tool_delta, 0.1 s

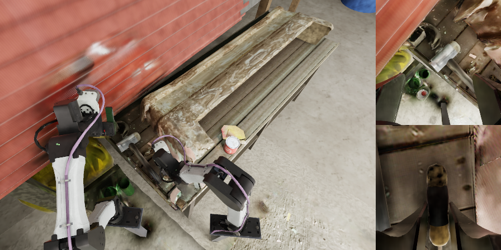R -85 946 380, -36 71 60, 83 -5 56, 25. L -303 654 423, 5 57 82, 100 -2 -5, 87. Camera 965, 2 84 54, 100 -3 0

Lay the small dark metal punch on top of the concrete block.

R534502456500498500475 L500500500
